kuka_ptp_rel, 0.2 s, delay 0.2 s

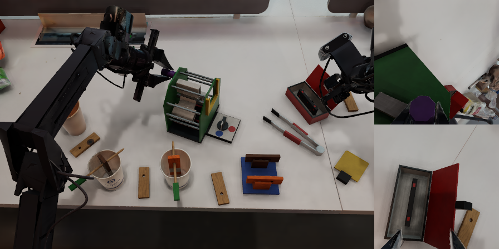R joints -5 114 99 -36 -11 -36, 535 -309 133, 60 14 -79, 50 -83 24, 40. L joints -11 140 139 -53 29 -81, 570 97 128, 37 -59 -72, 74 -29 61, 18. Camera 8 8 711, 57 5 -82, 4 -100 -4

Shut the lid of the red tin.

R: PTP_REL {A1 0.21, A2 2.22, A3 3.40, A4 -1.34, A5 2.09, A6 0.21}
R: GRIP(37.5)
L: GRIP(5.8)
